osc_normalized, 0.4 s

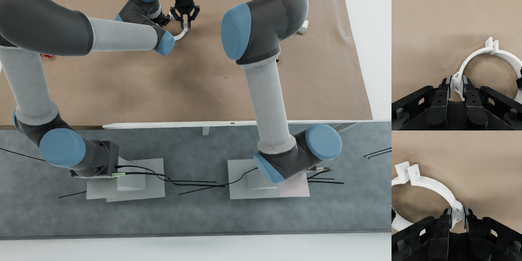R 600 24 32, -29 -1 -96, 3 -100 0, 17. L 592 152 35, 30 1 -96, 4 -100 0, 16. Camera -158 -6 926, 27 0 -96, -2 -100 0

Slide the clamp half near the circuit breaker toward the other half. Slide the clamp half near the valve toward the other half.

[-0.002, 0.003, 0.000, 0.000, 0.000, 0.000, 1.00, 0.000, 0.000, 0.000, 0.000, 0.000, 0.000, 0.99]
